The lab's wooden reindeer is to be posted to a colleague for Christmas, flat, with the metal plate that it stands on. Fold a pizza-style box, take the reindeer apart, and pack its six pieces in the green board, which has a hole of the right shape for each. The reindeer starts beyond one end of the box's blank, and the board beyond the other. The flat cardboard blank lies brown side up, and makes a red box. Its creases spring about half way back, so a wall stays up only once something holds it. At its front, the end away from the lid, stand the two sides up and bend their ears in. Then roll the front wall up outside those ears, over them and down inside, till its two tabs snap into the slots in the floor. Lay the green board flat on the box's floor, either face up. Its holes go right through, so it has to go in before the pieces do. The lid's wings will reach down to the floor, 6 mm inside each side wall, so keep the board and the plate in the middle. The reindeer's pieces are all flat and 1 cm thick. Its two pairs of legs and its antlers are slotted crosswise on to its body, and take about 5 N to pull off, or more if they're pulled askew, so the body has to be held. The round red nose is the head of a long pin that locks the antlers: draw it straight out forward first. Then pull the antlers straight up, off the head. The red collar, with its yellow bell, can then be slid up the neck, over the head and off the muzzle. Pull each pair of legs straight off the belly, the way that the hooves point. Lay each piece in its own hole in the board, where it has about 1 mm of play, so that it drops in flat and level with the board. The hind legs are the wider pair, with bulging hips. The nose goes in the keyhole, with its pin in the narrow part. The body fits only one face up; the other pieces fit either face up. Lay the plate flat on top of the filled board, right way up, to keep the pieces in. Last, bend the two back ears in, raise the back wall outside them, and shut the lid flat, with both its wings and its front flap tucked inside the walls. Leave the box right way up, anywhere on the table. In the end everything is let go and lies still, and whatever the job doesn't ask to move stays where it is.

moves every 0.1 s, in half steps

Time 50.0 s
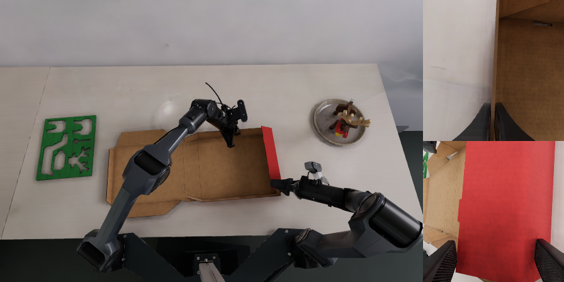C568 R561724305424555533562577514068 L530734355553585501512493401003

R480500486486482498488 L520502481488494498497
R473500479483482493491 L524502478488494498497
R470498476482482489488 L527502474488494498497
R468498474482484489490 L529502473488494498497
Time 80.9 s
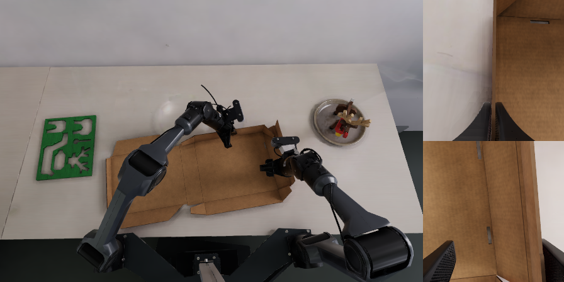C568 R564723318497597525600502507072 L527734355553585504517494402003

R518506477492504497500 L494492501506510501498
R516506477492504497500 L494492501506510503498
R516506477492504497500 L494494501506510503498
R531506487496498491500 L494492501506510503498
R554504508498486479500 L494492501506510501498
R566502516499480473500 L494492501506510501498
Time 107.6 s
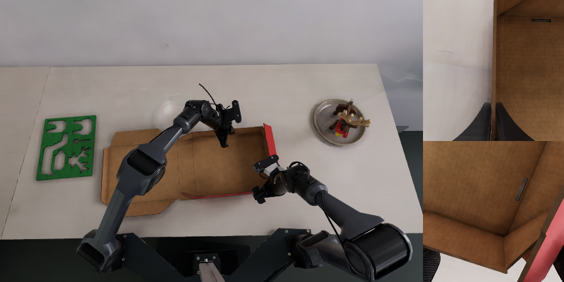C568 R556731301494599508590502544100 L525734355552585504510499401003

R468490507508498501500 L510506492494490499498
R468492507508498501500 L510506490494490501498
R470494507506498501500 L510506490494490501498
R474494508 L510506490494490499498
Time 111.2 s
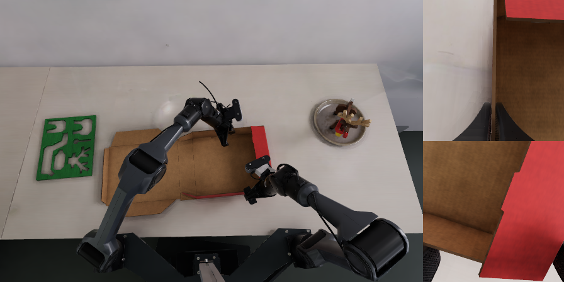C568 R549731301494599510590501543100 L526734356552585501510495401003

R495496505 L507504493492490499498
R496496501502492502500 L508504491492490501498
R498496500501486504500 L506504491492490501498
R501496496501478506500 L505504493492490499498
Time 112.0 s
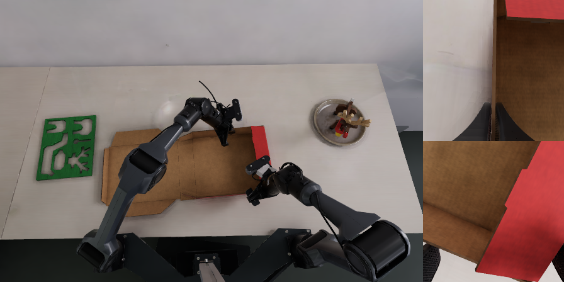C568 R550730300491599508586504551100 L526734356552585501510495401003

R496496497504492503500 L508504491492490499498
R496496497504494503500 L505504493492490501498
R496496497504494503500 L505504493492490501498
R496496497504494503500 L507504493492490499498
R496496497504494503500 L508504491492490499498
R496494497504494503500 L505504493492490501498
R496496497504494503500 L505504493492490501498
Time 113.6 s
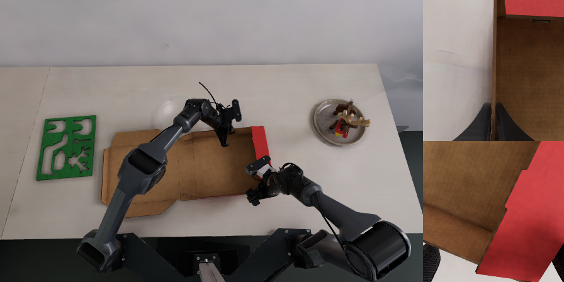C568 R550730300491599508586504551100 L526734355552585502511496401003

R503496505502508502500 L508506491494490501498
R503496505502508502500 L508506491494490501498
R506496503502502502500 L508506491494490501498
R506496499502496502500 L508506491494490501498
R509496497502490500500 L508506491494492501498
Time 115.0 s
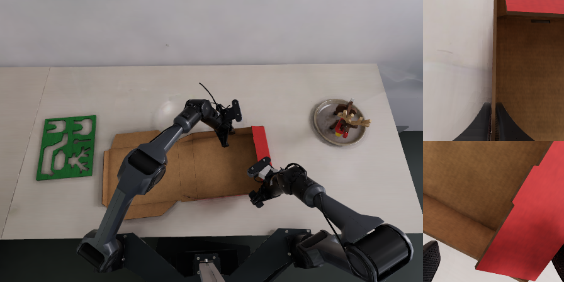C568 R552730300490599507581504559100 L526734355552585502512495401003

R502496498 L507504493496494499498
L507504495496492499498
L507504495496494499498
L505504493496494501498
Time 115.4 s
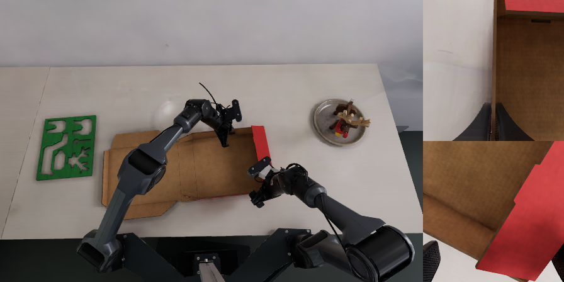C568 R552730300489599508580504560100 L526734355552585502512495401003

L505506493496494501498
L505504493496494499498
L505504493496494499498
R500496500493506515500 L505506493496494501498
R498488502489510528500 L505506493494494501498
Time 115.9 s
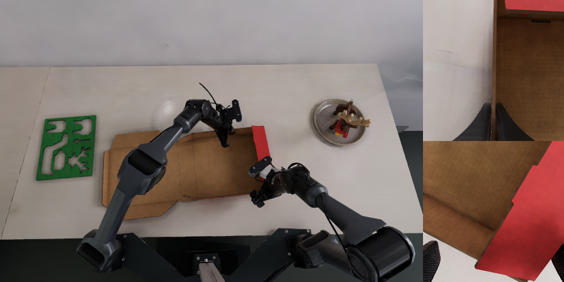C568 R552729300485599507581508558100 L526734355552585502512495401003

R495484503485512540500 L505504493494494501498
R493482503484512542500 L505504495496494499498
R493484503484512542500 L507504497496494499498
R497486506485514538500 L507504497496494499498
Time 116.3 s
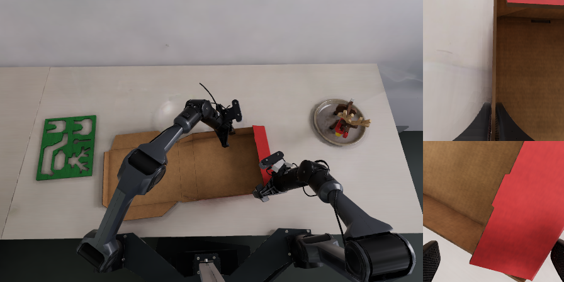C568 R552726302464593503582530550100 L526734355552585502513495401003

R499490506483516538491 L505504495496494501498
R499492504483520540491 L505504495496494499498
R498492502482522542492 L505504497496496499498
R496490501482524545500 L505504495
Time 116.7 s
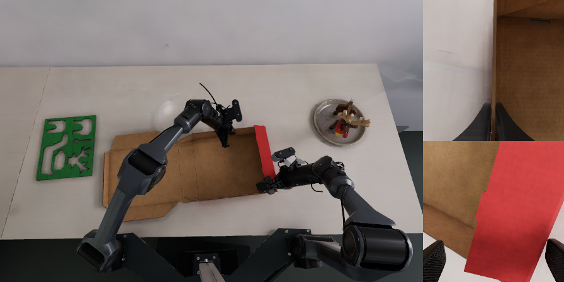C568 R553724305447585506580547538089 L526734355552585502513495401003

R497494495481520539491 L505504495
R496498489480514533493 L505504497
R497502485481508529490 L505504497
R495502485480508531493 L505504497
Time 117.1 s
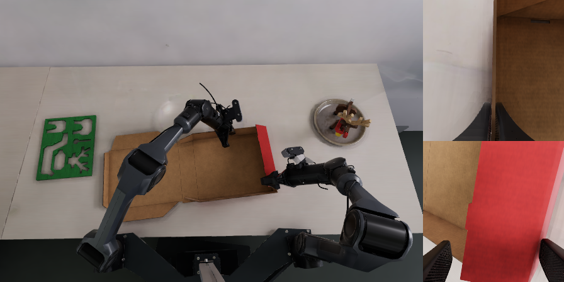C568 R555724308436576509575560528077 L526734355552585502513495401003

R497502485480510533490 L505504497
R497500485482512533493 L505504497
R495502485483508525489 L505504497
R493504482485506518492 L505504497
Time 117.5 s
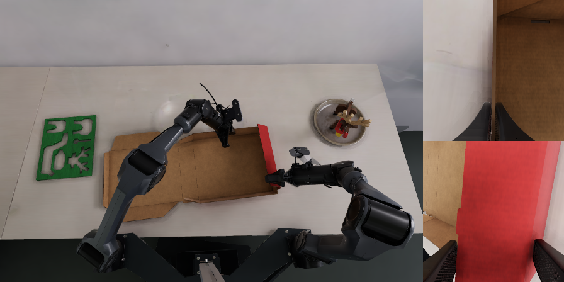C568 R557724309429570511570568522067 L526734355552585502513495401003

R491506482485506514486 L505504497
R491508482486508512487 L504504499
R487510483484510499484 L505504497
R481512482484512489488 L505504497
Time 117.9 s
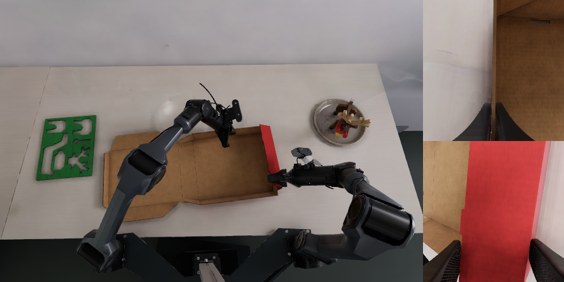C568 R559725309431572513572566521060 L526734355552585502513495401003

R481514482482514476486 L504504499
R481516482481516470486 L505504497
R483514483481514482490 L505504497
R485512481481514495490 L507504495
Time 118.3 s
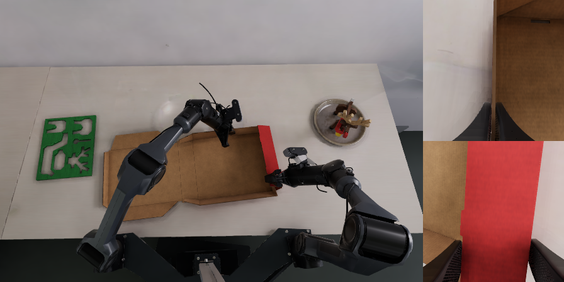C568 R558726309445582515583552520058 L526734355552585503513495401003

R487510481481512505490 L507504495
R487510481482512507490 L507504495
R487508481482512507490 L507504495
R487508481482512507490 L507504495
R487508481482512509490 L507504495496494499498
R487508481482512509490 L507504495498494500498
R487508481482512509490 L507504495
R487508481482512507490 L505504493496496501498
R487508481482512509490 L505506493496496501498
R487508481482512509490 L505504493496496501498
R485508481482510509490 L507504495496494499498
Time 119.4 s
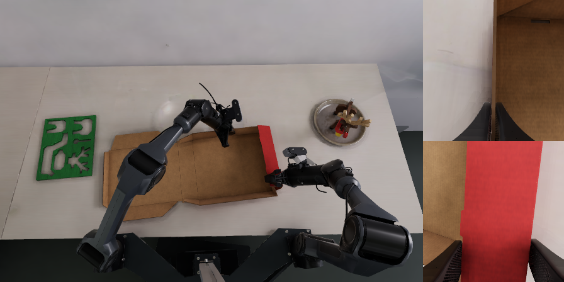C568 R558726309446583515583552519058 L526734355552585503513495401003

R493506484484512501514 L507504495496494499498
R500502488485514493508 L507504495
R508500491490514486524 L505504495
R516496493495508481518 L503504496
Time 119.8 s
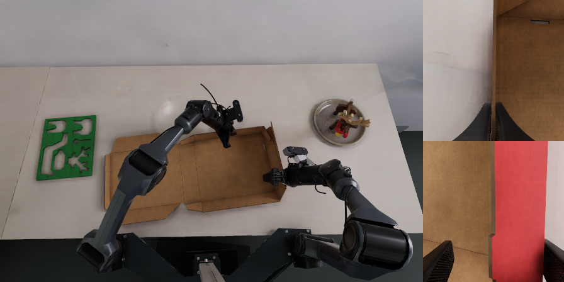C568 R559726310451585516587548512080 L527734354553585502515493401003

R523494488499506471523 L498506500
R532496481501506462514 L496504501
R537496472504506456508 L493504503
R541498465504506454500 L493504503
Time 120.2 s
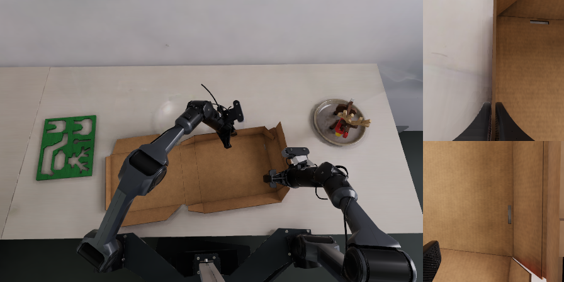C568 R563723308469592522595529513099 L527734354553585502515493401003

R537506442503506460500 L493504503
R534512423502506468500 L493504503
R529516416500506476500 L493504503
R524516423499504482500 L493504503
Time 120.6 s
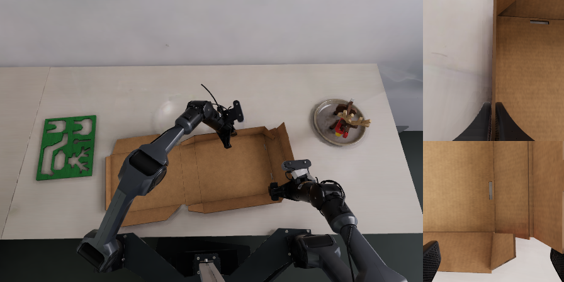C568 R567722299485595528598512513099 L527734354553585502515493401003

R521516431497504483500 L495504503
R517516448494504489500 L495504503
R518516456494506489500 L495504503
R518516458494504491500 L495504503
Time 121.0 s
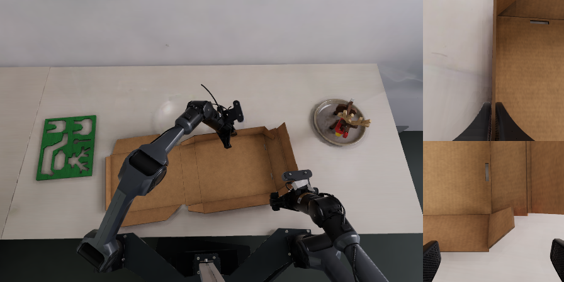C568 R568723293489594531599507513099 L527734354553585502515493401003

R518516458494504489500 L495504503
R517516460494504491500 L495504503
R517516464494506491500 L495504503
R518514467494506491500 L495504503
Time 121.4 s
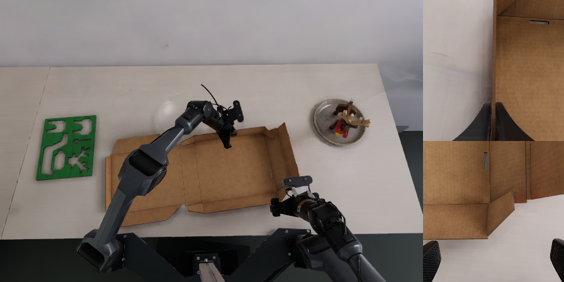C568 R568723289491594532599505513099 L527734354553585502515493401003

R518514467494506491500 L495504503
R520514469494506491500 L495504503
R519514475492506490500 L495504503
R518514481492504490500 L495504503
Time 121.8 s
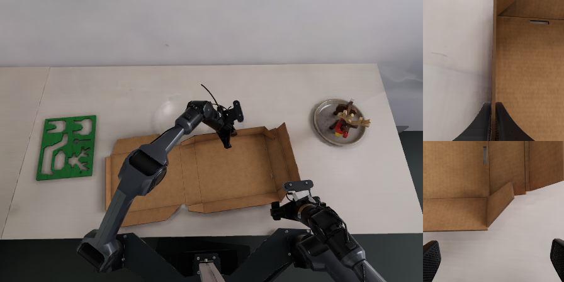C568 R568722287492594534599504513099 L527734354553585502515493401003

R517514485493504493500 L495504503
R517514487493504493500 L495502503
R517514487493504493500 L497502504
R515512486493504493500 L498502502
R517512487493504493500
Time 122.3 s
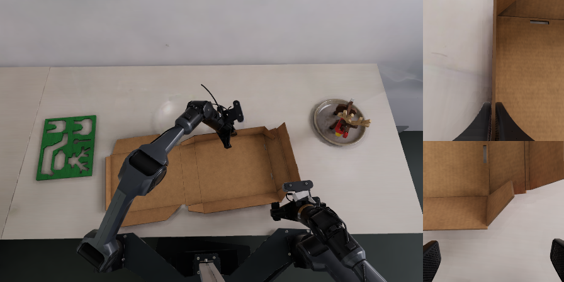C568 R568723287492594533599503513099 L527734354553585502515493401003

R517512487493504493500 L498502502
R517512487493504493500 L498502502
R517512487493504493500 L498502502
R516512489493504493500
R516512489493504493500
R516512489493504493500
R516512489493504493500
R516514489493504493500
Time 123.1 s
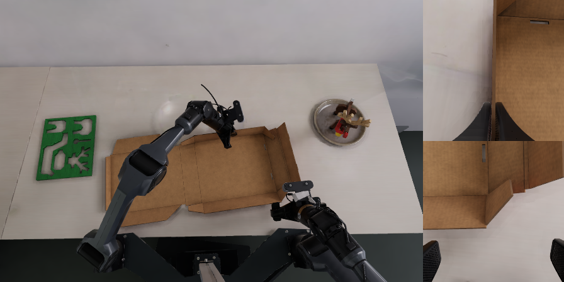C568 R569723287493594533599503513099 L527734354553585502515493401003

R512512488493504495500
R510510492494504497500
R507508493496502497500
R505506493
R505506495
R505506495
R505506495
R505506495
R512506523494500501500
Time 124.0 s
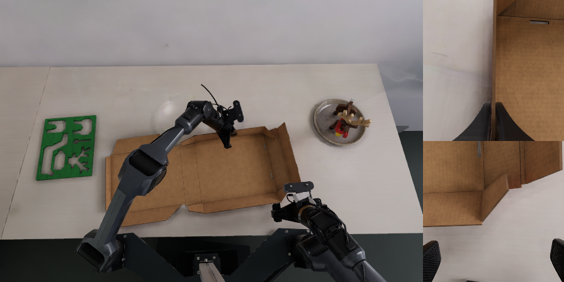C568 R570724286495595532599501512099 L527734354553585502515493401003

R518506550491500504500
R513504573492496509500
R507498589496494509500
R502498592499496508494
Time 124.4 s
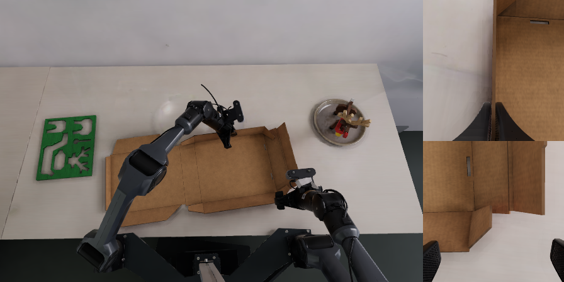C568 R573725296492596526599505513098 L527734354553585502515493401003

R500500591499498506494
R501502586499500504495
R504504580
R509506565497502504485
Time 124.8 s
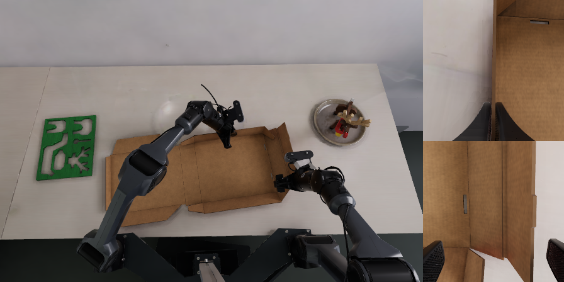C568 R573725308490597523599507514089 L527734354553585502515493401003

R511504555497502504485
R512504547495502503460
R513506543495502503467
R509504528495502503467
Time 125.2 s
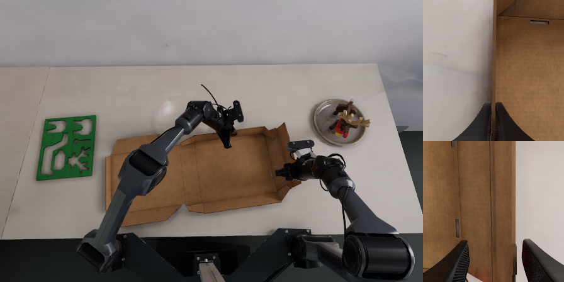C568 R575726316489597522599508514043 L527734354553585502515493401003

R506504513495500503483
R502504502496500501492
R500504498
R500504500
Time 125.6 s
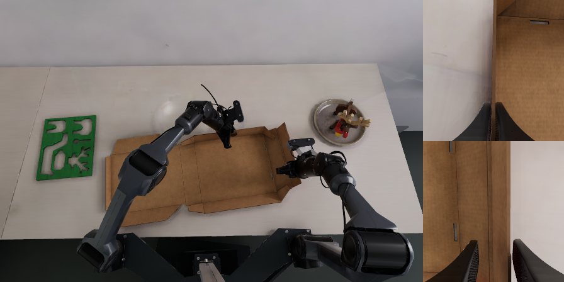C568 R575726317489597522599508514030 L527734354553585502515493401003

R500504500
R500504500498502502485
R500504500498502502485
R500504500498502502493
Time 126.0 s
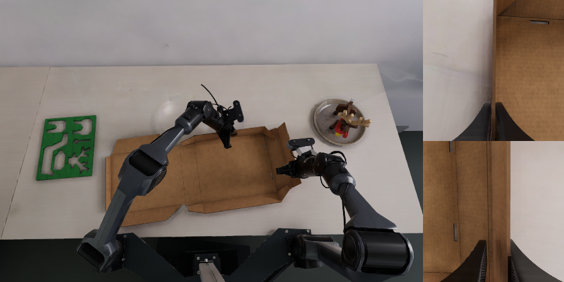C568 R575726317489597522599509514016 L527734354553585502515493401003

hold
hold
hold
R500502500498502502484
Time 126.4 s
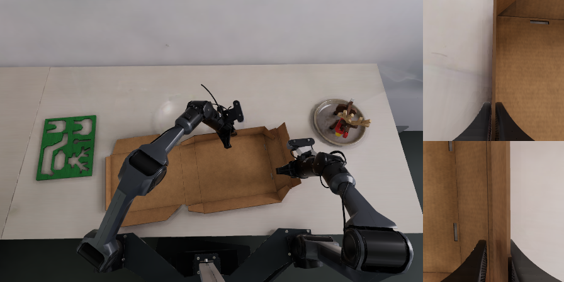C568 R575726317488597521599509513010 L527734353553585502515493401003

R500500500500500500484
hold
hold
hold
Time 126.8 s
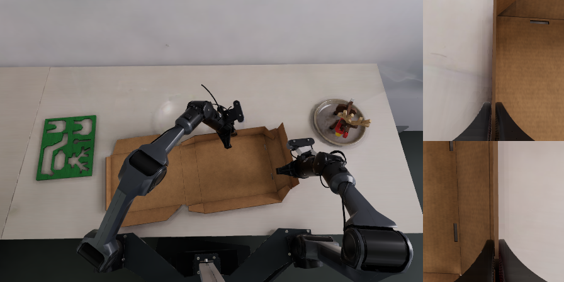C568 R575726317488597521599509514003 L528734353553585502515492401003

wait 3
R500504500502502488498
R500510500503502474498
R500516500504504464498
R500520498507504463498
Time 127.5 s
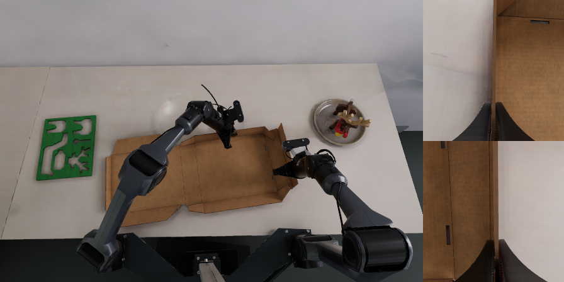C568 R575727317502598522599495515003 L528734353553585502515492401003

R500522498507504461498
R500526498507504461498
R500524498505504460498
R498522498505504460498
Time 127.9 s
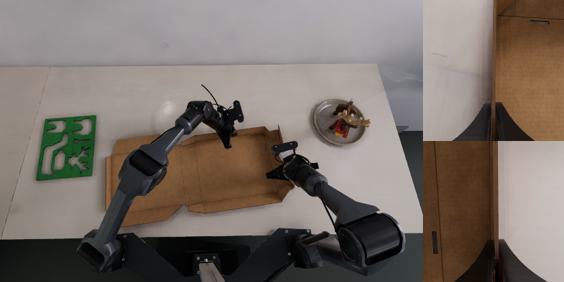C568 R575731317524594526595472514003 L528734353553585502515492401003

R498518498505504460498
R498514498507504461498
R496512497507504461498
R494510499507504461498
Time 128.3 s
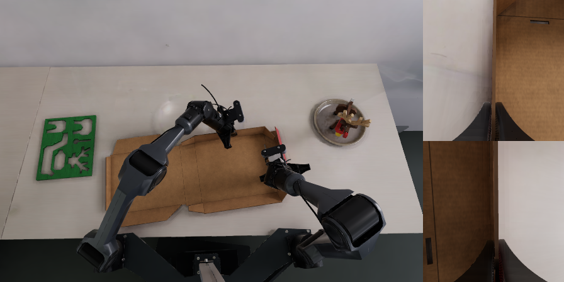C568 R574733317543585529587452513003 L528734353553585502515493401003

R494508499507504461498
R494506499507504463498
R494506499508504465498
R494506499508504465498
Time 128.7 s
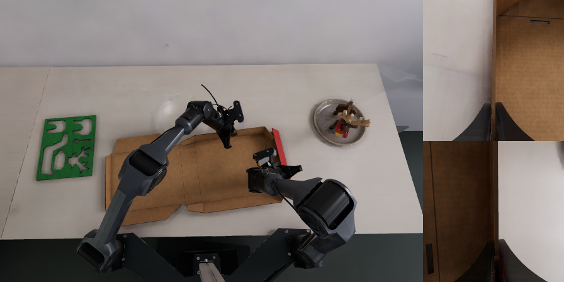C568 R573734316560573531574434511003 L528734354553585502514493401003

R496504499507502475498
R498502500504502487498
R502496502501502508498
R506492501497502526498
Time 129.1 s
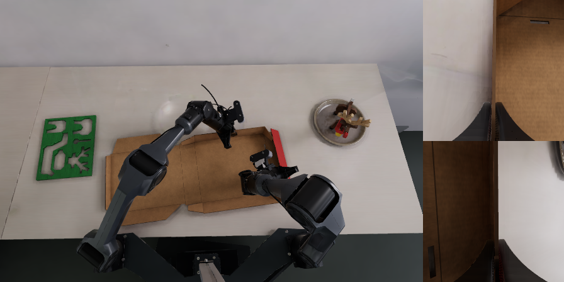C568 R573734316564570532571430510003 L528734354553585502514493401003

R506490501495500538498
R508488501494500544498
R508486501494500544498
R506484501494500544498
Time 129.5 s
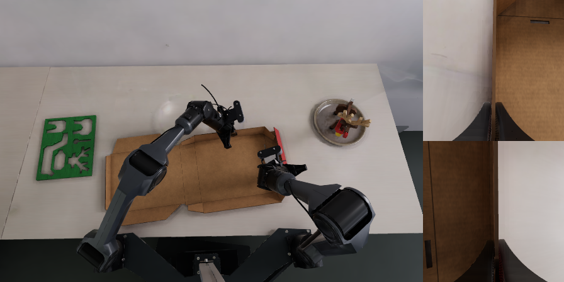C568 R574733317546584529585449512003 L528734354553585502514493401003

R504480501494500544498
R502476502494500544498
R500480500497500530528
R500488500499500516528
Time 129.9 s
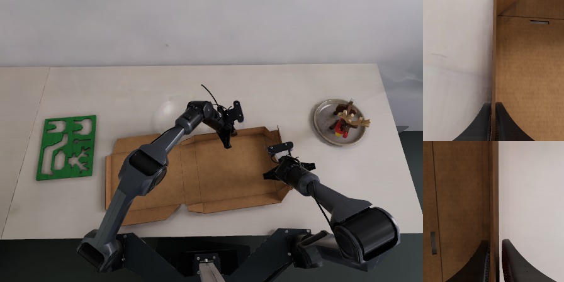C568 R574730316528593525594468513019 L528734354553585502514493401003

R500494502501500504519
R500494502
R499494504
R499494504
R499494504
